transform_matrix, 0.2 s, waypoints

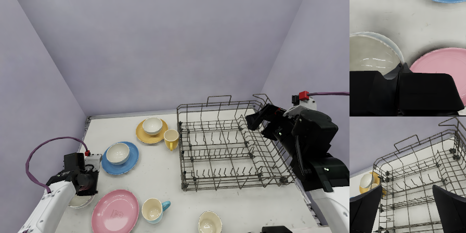R 325 -300 369, 97 -4 -23, -13 -92 -38, 88. L 242 370 79, 39 9 -92, -1 -99 -10, 3. Camera -44 15 812, 69 -3 -73, -7 -100 -3
right matrix: 0.195 -0.129 0.972 0.325 -0.397 -0.917 -0.042 -0.300 0.897 -0.378 -0.230 0.369; gripper: 0.088
left matrix: 0.923 -0.011 0.386 0.242 -0.050 -0.995 0.092 0.370 0.383 -0.104 -0.918 0.079; gripper: 0.003

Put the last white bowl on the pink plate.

right matrix: 0.194 -0.129 0.973 0.325 -0.397 -0.917 -0.042 -0.299 0.897 -0.378 -0.229 0.369
left matrix: 0.911 0.001 0.413 0.246 -0.048 -0.993 0.109 0.372 0.410 -0.119 -0.904 0.095; gripper: 0.000
